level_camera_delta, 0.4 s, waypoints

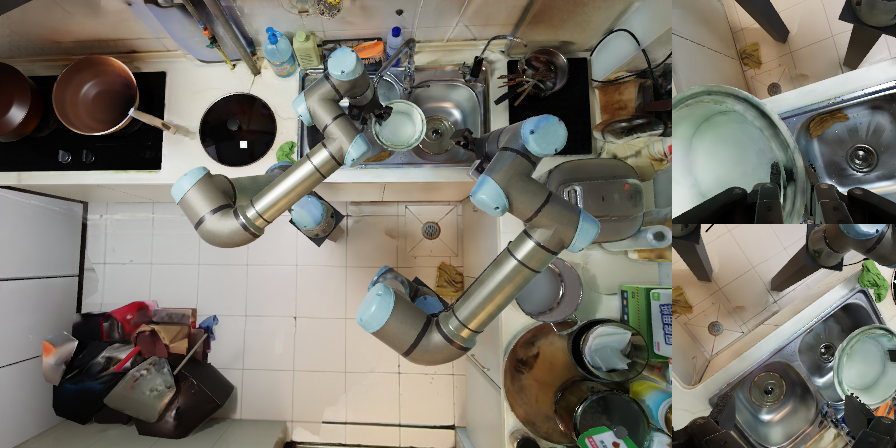R 247 1010 264, -22 96 15, -79 -26 56, 87. L 20 1156 418, 25 96 -9, -92 26 30, 21. Camera 1530, -9 99 9, 100 9 0

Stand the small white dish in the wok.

R500500500500500500499 L370511585500449500480
